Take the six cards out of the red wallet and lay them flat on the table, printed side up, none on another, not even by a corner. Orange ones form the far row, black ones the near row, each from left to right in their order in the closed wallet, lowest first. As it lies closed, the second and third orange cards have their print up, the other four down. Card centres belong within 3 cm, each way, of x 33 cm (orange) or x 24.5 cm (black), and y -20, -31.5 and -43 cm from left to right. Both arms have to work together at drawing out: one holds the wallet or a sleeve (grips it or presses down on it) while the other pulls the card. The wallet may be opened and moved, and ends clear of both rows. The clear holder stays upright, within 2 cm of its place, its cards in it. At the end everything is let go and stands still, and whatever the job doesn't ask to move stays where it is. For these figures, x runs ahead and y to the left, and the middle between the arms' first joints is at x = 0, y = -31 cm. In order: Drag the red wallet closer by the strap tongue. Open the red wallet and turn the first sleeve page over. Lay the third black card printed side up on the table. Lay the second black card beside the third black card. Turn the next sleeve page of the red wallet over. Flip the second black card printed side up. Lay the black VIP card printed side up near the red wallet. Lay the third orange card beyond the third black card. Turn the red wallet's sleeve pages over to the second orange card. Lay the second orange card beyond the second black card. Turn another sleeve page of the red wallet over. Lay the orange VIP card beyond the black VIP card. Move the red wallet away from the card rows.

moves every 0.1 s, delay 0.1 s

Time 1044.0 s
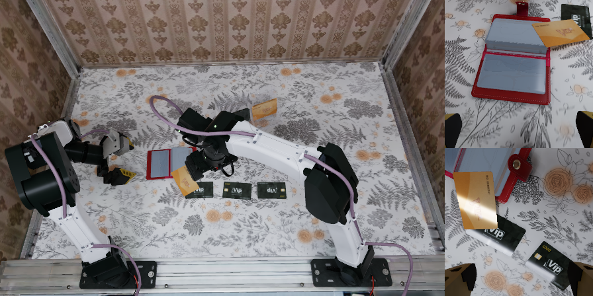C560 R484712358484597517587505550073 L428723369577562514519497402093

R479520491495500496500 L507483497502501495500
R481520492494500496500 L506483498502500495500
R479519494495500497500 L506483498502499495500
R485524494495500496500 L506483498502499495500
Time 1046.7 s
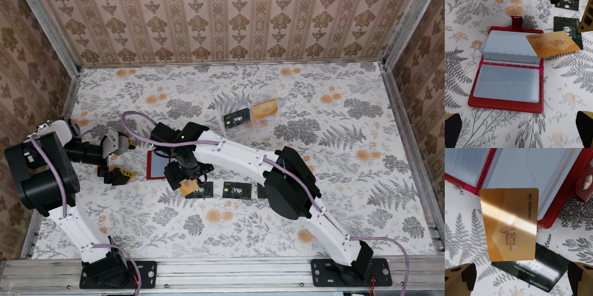C560 R470726356489599512587503550073 L430721368580558513518496402093

R495510500 L501494500
R494510500 L500494500
R495510500 L500494500
R495510500 L500494500
R495510500 L500494500
R495510500 L500494500
R495510500 L500495500
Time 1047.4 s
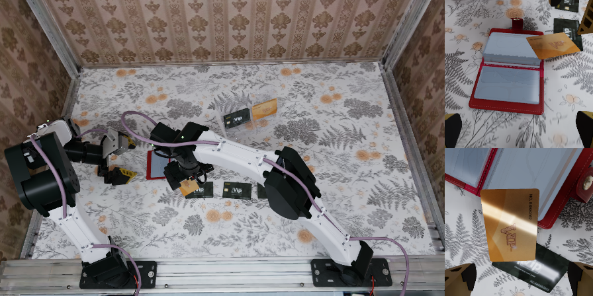C560 R470726356489599512587503550073 L430720368581558513518497402093

R496509500 L500496500
R498507500 L500497500
R499504500 L500497500
L500497500
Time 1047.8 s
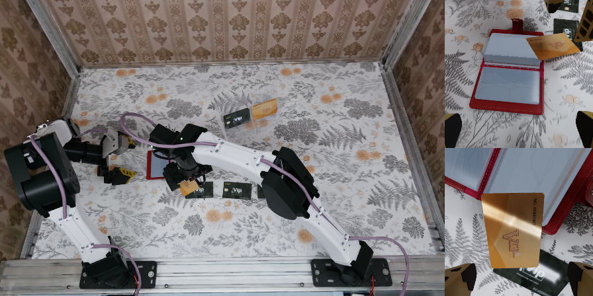C560 R469728357488599512586504550073 L430720368581558513518497402093

L500497500
L500497500
L500497500
L500498500
hold
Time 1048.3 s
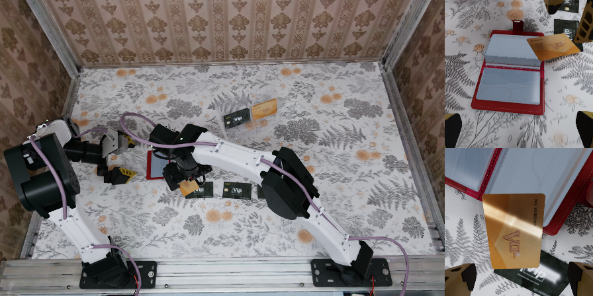C560 R469728357488599512586504550073 L430719369580558514518498402093

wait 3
R498506500499500498494
R495511500498500496494
R493514499497500495500
R496512497497500494500
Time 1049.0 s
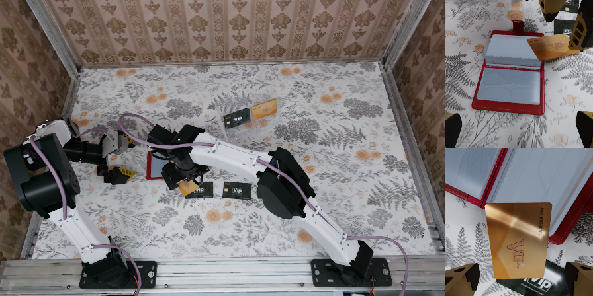C560 R466731358488598512586504550068 L430719368580558514518499402093

R503506493497500494500
R507502493497500495500
R508501494498500495500
R508503496498500496500
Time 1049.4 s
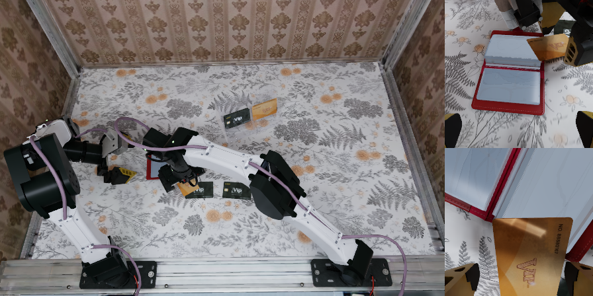C560 R464734358490599511586503550068 L430719368580558514518499402093

R507505496498500496500
R507506496498500496500
R507507497498500496500
R507506497498500497500
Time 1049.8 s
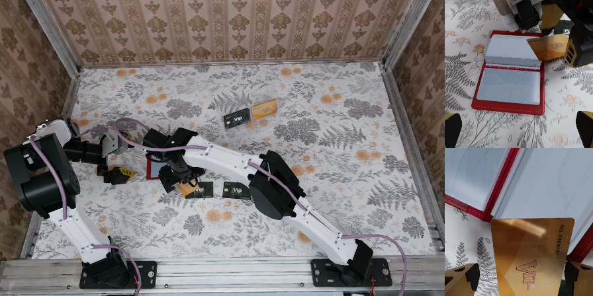C560 R464735358490599511586503550068 L430719368580558514518499402093

R507504497499500497500
R506502497
R508503497499500497500
R507502497499500497500
R507502497499500497500
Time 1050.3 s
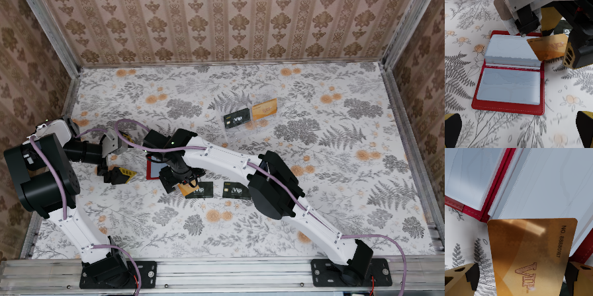C560 R464736358491599510586503550068 L430719368580558514518499402093

R506501497
R506501497
R506501497
R506501497
R506501497
R506501497
R506501497
R506501497
R506501497
R506501497
R506501497499500497495
R506500497499500498495
R506500497499500498492
